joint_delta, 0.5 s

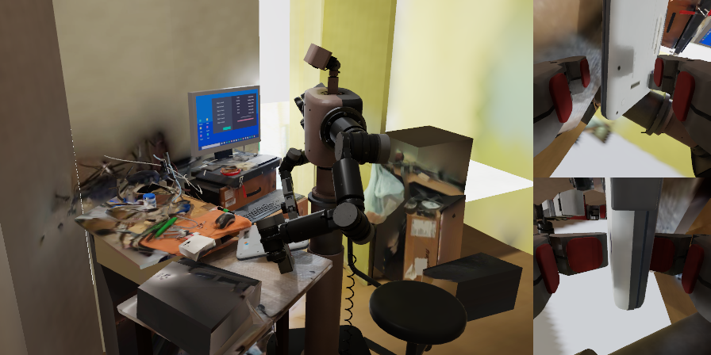R joints -120 86 -142 118 42 -46 -142, 146 107 81, 2 96 -27, -29 -25 -92, 0. L joints -95 -37 127 -89 -120 71 0, 204 203 71, -19 -89 -41, 21 -44 87, 92. Camera 440 1775 919, -10 -93 -34, -99 10 0

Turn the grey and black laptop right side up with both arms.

R501498499498504502495500 L501495509485507483490499
